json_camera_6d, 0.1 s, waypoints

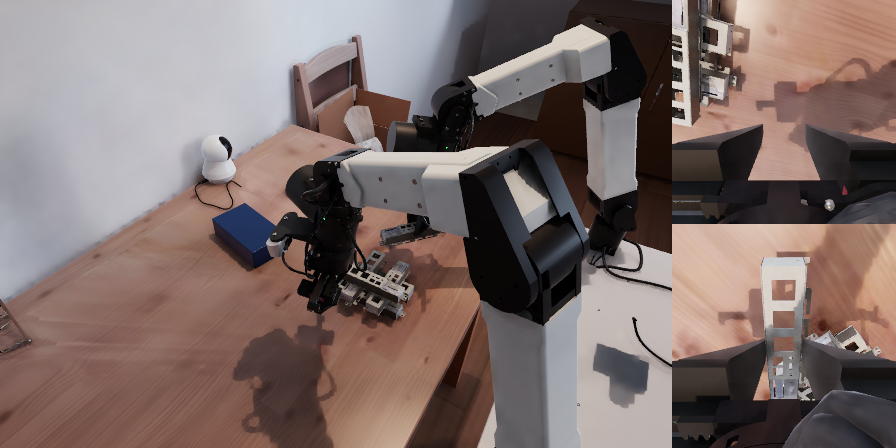R 153 4 857, -14 81 58, 30 59 -75, 28. L -20 120 710, -14 75 64, -28 59 -76, 40. Camera 628, 0 -78 -62
{"right": {"position": [0.153, 0.004, 0.857], "rotation": [0.945, -0.064, 0.322, 0.296, 0.589, -0.752], "gripper": 0.028}, "left": {"position": [-0.020, 0.120, 0.710], "rotation": [0.948, 0.292, -0.129, -0.285, 0.590, -0.755], "gripper": 0.040}}

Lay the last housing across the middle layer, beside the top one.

{"right": {"position": [0.148, 0.013, 0.847], "rotation": [0.974, 0.021, 0.226, 0.166, 0.612, -0.773], "gripper": 0.000}, "left": {"position": [-0.033, 0.128, 0.699], "rotation": [0.928, 0.335, -0.162, -0.340, 0.581, -0.740], "gripper": 0.041}}
